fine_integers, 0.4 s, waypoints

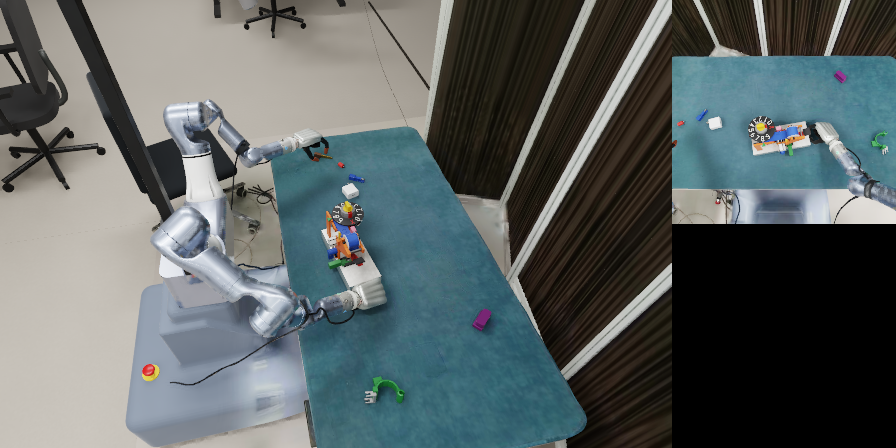R 436 -132 17, -15 82 -55, 98 18 -1, 0, tips -16 102 94, -37 108 127, -34 77 77, -48 82 64, -65 80 58. L 407 457 99, 46 -18 -87, 80 50 33, 36, tips -5 96 119, 12 123 147, 13 82 71, 32 78 72, 49 80 66. Camera 225 -829 1142, 12 65 -75, 98 -19 -1
43565,-13211,1668,-14499,-17309,-7809,12,-1596,10205,9445,-3741,10827,12733,-3429,7750,7717,-4754,8165,6444,-6525,8034,5819,40719,45653,9934,13586,22494,1250,3570,-460,9642,11915,1196,12300,14694,1312,8158,7150,3239,7845,7220,4928,8026,6561

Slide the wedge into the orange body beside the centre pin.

43309,-12356,1778,-14296,-17300,-7809,0,-1625,10192,9512,-3726,10749,12693,-3420,7750,7701,-4753,8165,6444,-6525,8034,5819,40403,51331,7217,9828,23864,242,3539,-460,9644,11911,1199,12215,14676,1312,8159,7149,3239,7844,7220,4928,8026,6561
